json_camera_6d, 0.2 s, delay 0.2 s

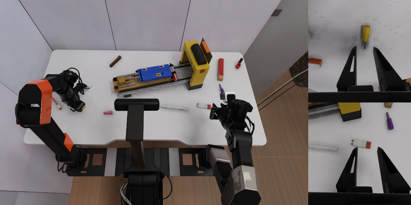R 283 12 824, -1 -44 90, 100 2 2, 32. L -388 34 953, -2 47 88, 85 47 -24, 27. Camera 896, 2 -46 -89
{"right": {"position": [0.283, 0.012, 0.824], "rotation": [0.026, -0.900, -0.436, 1.000, 0.017, 0.023], "gripper": 0.032}, "left": {"position": [-0.388, 0.034, 0.953], "rotation": [0.528, -0.743, 0.410, 0.849, 0.473, -0.236], "gripper": 0.027}}

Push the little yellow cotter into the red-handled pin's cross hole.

{"right": {"position": [0.283, 0.012, 0.824], "rotation": [0.025, -0.899, -0.436, 1.000, 0.016, 0.024], "gripper": 0.032}, "left": {"position": [-0.386, 0.040, 0.965], "rotation": [0.535, -0.739, 0.409, 0.845, 0.479, -0.239], "gripper": 0.018}}
